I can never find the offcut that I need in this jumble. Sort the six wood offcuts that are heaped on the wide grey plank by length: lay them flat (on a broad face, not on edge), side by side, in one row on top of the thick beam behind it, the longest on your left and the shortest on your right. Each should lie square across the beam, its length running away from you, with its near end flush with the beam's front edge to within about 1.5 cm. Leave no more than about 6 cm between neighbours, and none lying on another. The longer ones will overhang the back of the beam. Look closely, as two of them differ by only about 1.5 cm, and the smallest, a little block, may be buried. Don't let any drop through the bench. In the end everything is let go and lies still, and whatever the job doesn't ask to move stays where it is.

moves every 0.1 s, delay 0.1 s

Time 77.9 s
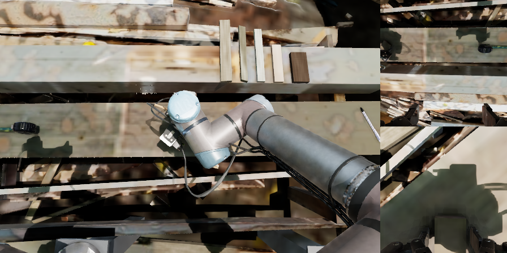C576 R490712299497600505423495564062 L398594283503588548400502501088

R500502501
R500501501500500499460
R500500501500500499460
R500499501500500500460
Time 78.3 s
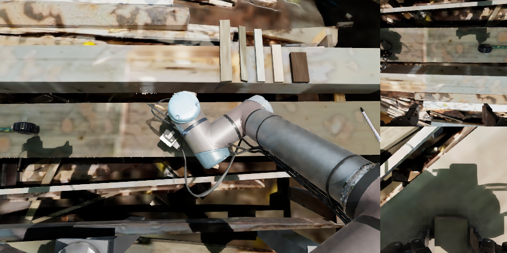C576 R490713299497600505423495564062 L398594283503588548400502501088

hold
R500499499500500500460
R500499499500500500460
R500499499500500500460
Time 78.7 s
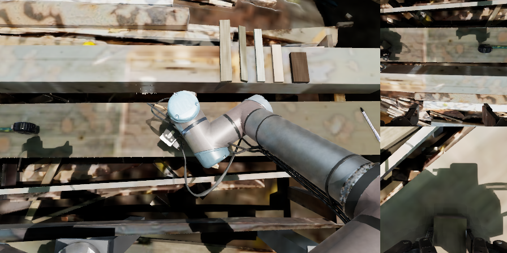C576 R490713300498600505423495564046 L398594283503588548400502501088

R500499499500500500460
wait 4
R499496500
R499493500
R499475501
R499458501
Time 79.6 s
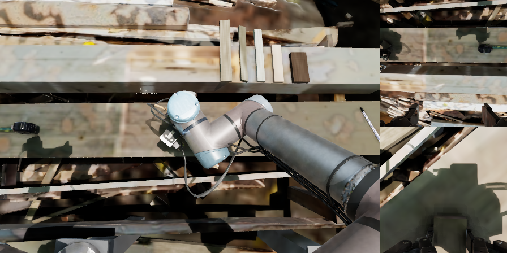C576 R490711299498600504423495564046 L398594283503588548400502501088

R513443507499492500490
R526434511499484500490
R526447511499484500490
R522463510499487500490
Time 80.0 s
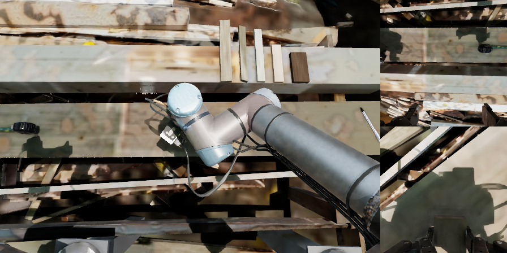C576 R493699300498600504419496558046 L398594283503588548400502501088

R513479506500492500490
R507489504500496500490
R504495503
R502498502
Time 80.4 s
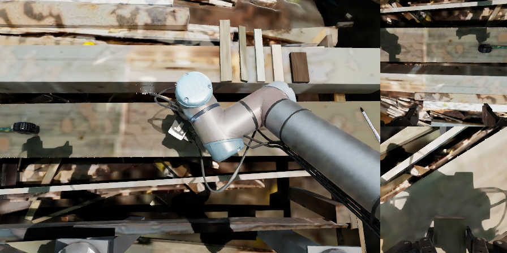C576 R496693302497600503415496553046 L398594283503588548400502501088

R501499502
hold
hold
hold
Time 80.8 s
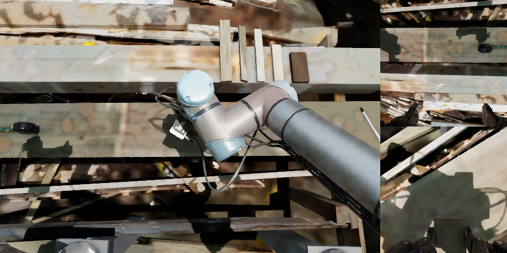C576 R497693302497600503415496553046 L398594283503588548400502501088

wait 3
R502501502
R510502509500499500490
R521503519500497500490
R537504532499494500490
R553505545499491499490
R569506556499489499490
R586507563499487499490
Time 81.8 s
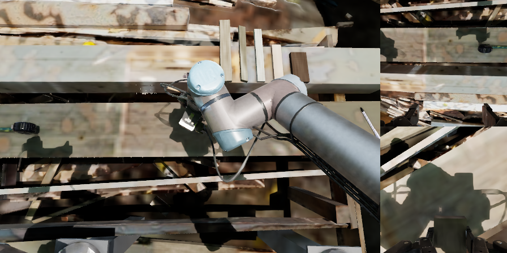C576 R508694313497600503412496547046 L398594283503588548400502501088

R601507568499485499490
R615508569499484499490
R592506553499487499490
R600507551499486500490
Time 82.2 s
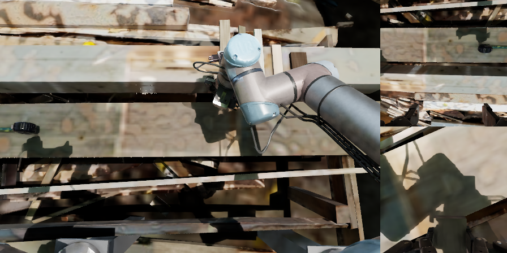C576 R530695327498600502407497537046 L398594283503588548400502501088

R609507548499486500490
R624508548499484500490
R601507536499487500490
R609507532499486500490
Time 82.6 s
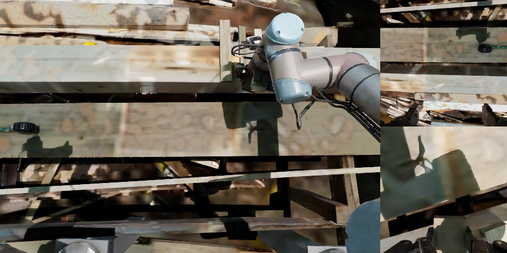C576 R556697339498600501404497526046 L398594283503588548400502501088

R613507527499486500490
R623508524499485500490
R628508519499485501490
R625508513499485501490
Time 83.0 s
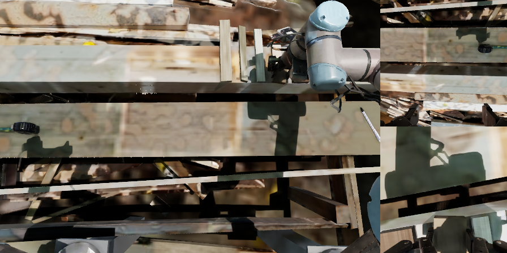C576 R583698346497600500401497515046 L398594283503588548400502501088

R616507508499486501490
R601506503500488501490
R582505500500490501490
R560504498500493501490
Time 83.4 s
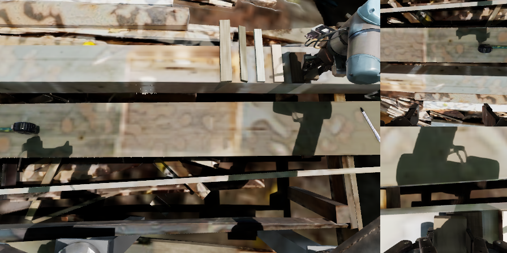C576 R610700348497600500400497504046 L398594283503588548400502501088

R538503498500495500490
R522502498
R511502499
R506501499
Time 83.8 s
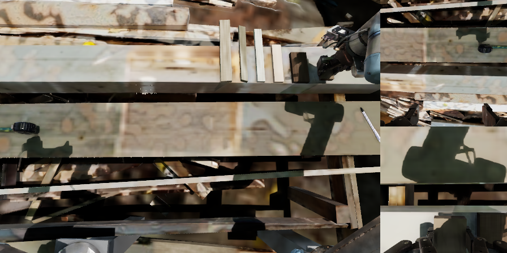C576 R618700347496600500400496500046 L398594283503588548400502501088

R503501499
hold
hold
hold
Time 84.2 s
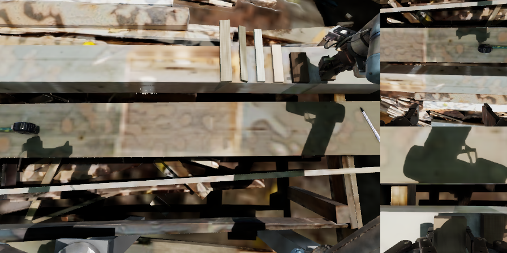C576 R619700347497600500400497499046 L398594283503588548400502501088

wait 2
R498506499
R497512500499500501490
R497518500
R497516500
R497514501
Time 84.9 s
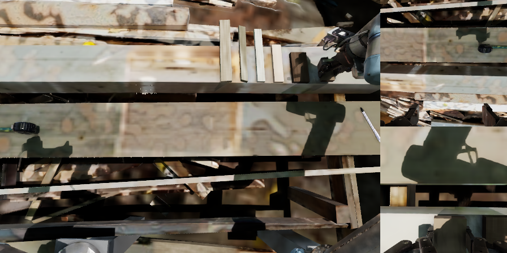C576 R619703347496600499400496499046 L398594283503588548400502501088

R497511501
R498508501
R498506500
R498504500500500501514
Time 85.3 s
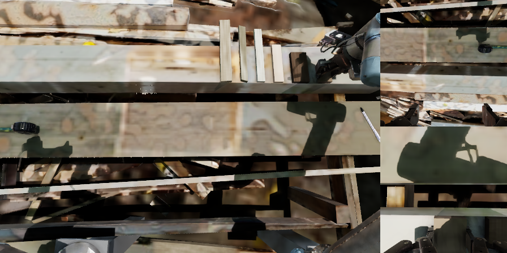C576 R619706347496600499400496499046 L398594283503588548400502501088

R498502500500500501514
R499501500500500501514
R499500501500500501514
R499500501500500500514
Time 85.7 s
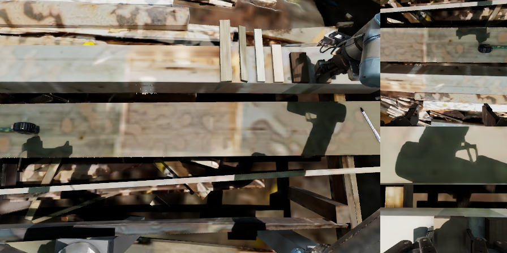C576 R619707347496600499400496499059 L398594283503588548400502501088

hold
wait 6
R500489499
R501478499
R501456500500500500529
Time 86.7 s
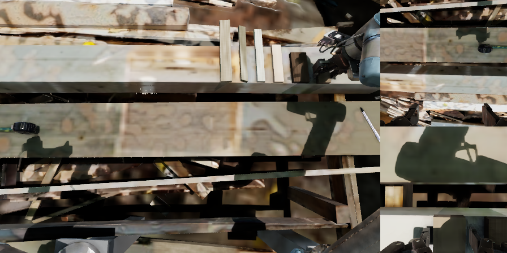C576 R618705347496600498400496499059 L398594283503588548400502501088

R501435501501500500529
R501426501501500500529
R501422500501500500529
R501440500500500500519
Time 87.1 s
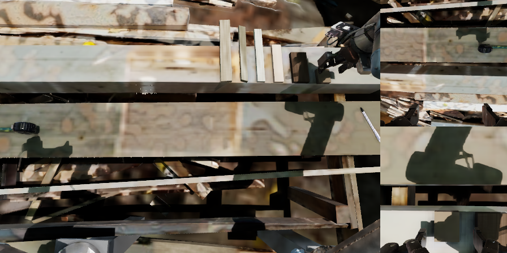C576 R618689347496600498400496499085 L398594283503588548400502501088

R501459500500500500505
R501476500
R501487500
R501493500
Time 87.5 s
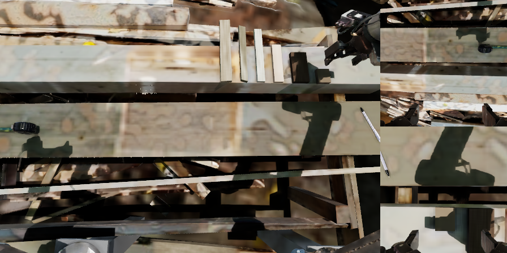C576 R618682347496600498400496499088 L398594283503588548400502501088

R501495500
R501497500
R501498500
hold
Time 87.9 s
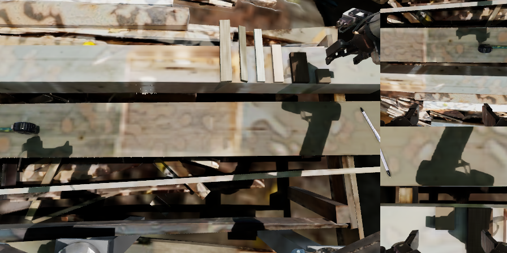C576 R619681347496600498400496499088 L398594283503588548400502501088

hold
hold
hold
hold
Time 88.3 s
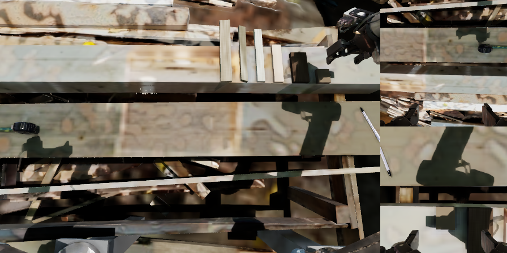C576 R619681347496600498400496499088 L398594283503588548400502501088

hold
hold
hold
hold
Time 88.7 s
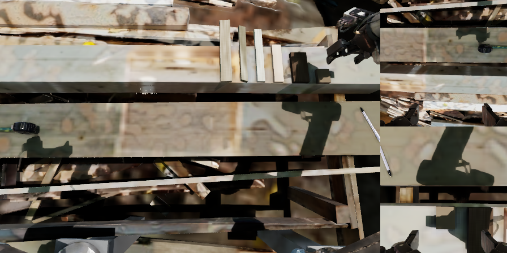C576 R619681347496600499400496499088 L398594283503588548400502501088

hold
hold
hold
hold
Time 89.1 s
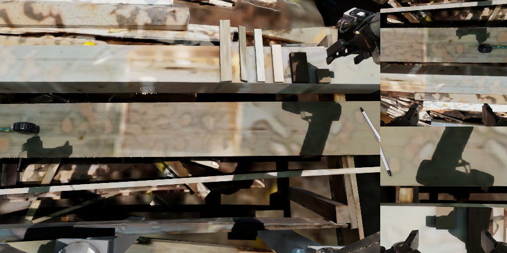C576 R619681347496600499400496499088 L398594283503588548400502501088

done
